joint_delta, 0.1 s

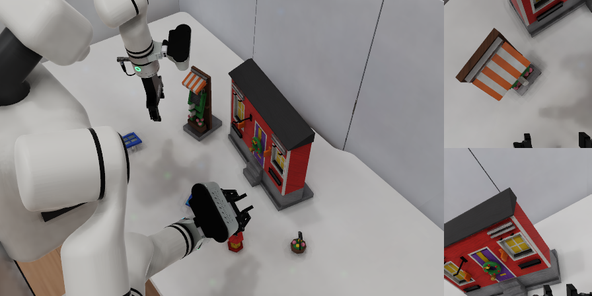R joints -16 93 -155 -115 -67 40 125, 303 -160 161, 86 21 -46, -5 -87 -50, 22. L joints -87 -68 0 -102 -78 50 131, 332 201 142, 18 13 -97, -64 -74 -22, 62. Camera -104 -627 989, 41 54 -73, 80 -60 0

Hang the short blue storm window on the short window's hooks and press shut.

R500500500500500500500499 L511487512519468492620501
